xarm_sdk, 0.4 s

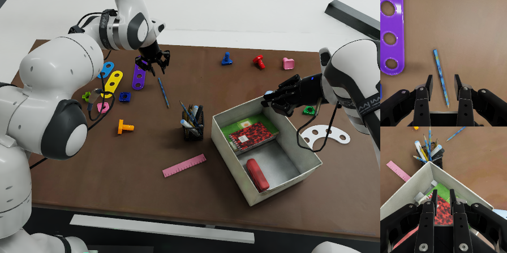R 437 -208 264, 24 66 -71, 94 -35 -1, 21. L 692 169 81, 2 -15 -99, 20 -97 15, 38. Camera -8 -38 847, 51 6 -86, 9 -100 -2
right.set_servo_cartesian([436.8, -208.1, 264.4, -179.4, -44.8, 68.8])
right.set_gripper_position(207)
left.set_servo_cartesian([691.9, 169.1, 80.6, 171.2, 0.5, 11.6])
left.set_gripper_position(364)

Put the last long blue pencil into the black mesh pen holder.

right.set_servo_cartesian([436.8, -208.1, 264.4, -179.5, -44.8, 68.8])
right.set_gripper_position(201)
left.set_servo_cartesian([709.8, 176.5, 37.5, 179.4, 5.7, 22.2])
left.set_gripper_position(371)
